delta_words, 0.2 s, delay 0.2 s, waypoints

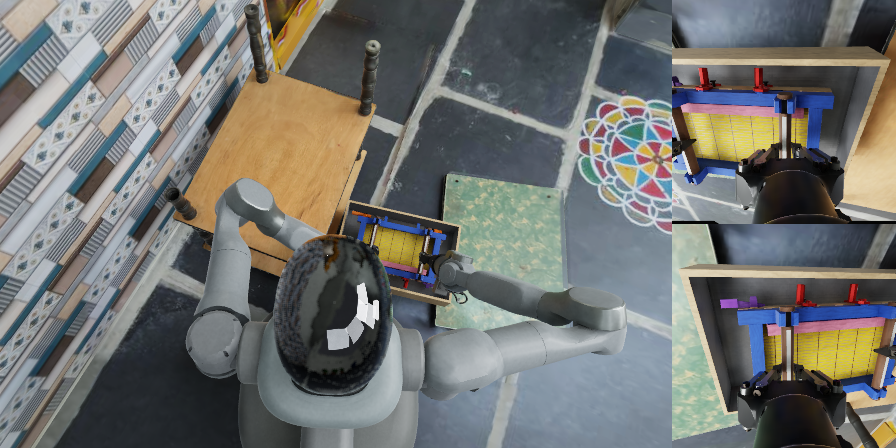R 329 1341 406, -9 88 46, -96 -19 18, 18. L 149 1344 439, 30 84 46, -94 19 27, 19. Camera 1533, 2 93 36, 100 -2 0

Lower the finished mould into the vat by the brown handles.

R right 1 up 4 away 9 tipnear 5 tipleft 1 close 18 L right 1 up 5 away 7 tipnear 5 tipleft 1 close 19
